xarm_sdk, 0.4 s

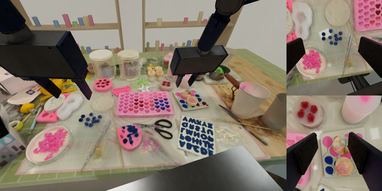R 475 -297 71, 34 -6 -94, -15 -99 1, 47. L 426 108 154, 24 -9 -97, -35 -94 0, 86. Base. Head -16 42. Camera 112 -15 385, 72 -20 -67, -28 -96 -1
right.set_servo_cartesian([475.4, -297.2, 71.1, 179.4, -19.9, -8.6])
right.set_gripper_position(469)
left.set_servo_cartesian([426.4, 107.5, 154.3, -179.9, -15.1, -20.5])
left.set_gripper_position(850)
base.move(0.0, 0.0, 0.0)
head.move(-15.9, 42.0)

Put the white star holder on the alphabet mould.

right.set_servo_cartesian([508.7, -242.6, 76.4, 177.1, -19.3, -0.3])
right.set_gripper_position(467)
left.set_servo_cartesian([426.4, 107.5, 154.3, -179.9, -15.1, -20.4])
